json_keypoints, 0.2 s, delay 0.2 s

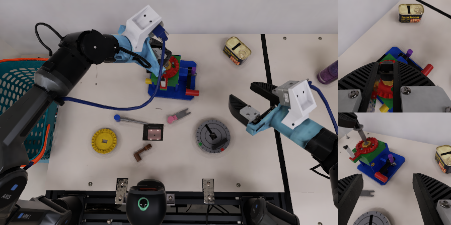R 309 -217 197, 71 55 -44, 53 -83 -18, 68. L 435 -3 200, 45 -56 -70, -78 -63 0, 18. Camera 109 -27 685, 29 1 -96, 1 -100 -1
{"right": {"points": [223.1, -282.7, 249.5, 285.3, -180.4, 204.7, 331.7, -253.7, 188.6]}, "left": {"points": [381.1, 64.6, 284.0, 420.2, -14.4, 200.4, 449.7, 9.4, 200.3]}}

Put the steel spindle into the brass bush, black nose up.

{"right": {"points": [223.1, -282.6, 249.5, 285.1, -179.9, 204.7, 332.0, -254.1, 188.5]}, "left": {"points": [381.1, 66.2, 278.0, 427.4, -5.9, 193.4, 442.9, 6.8, 193.5]}}
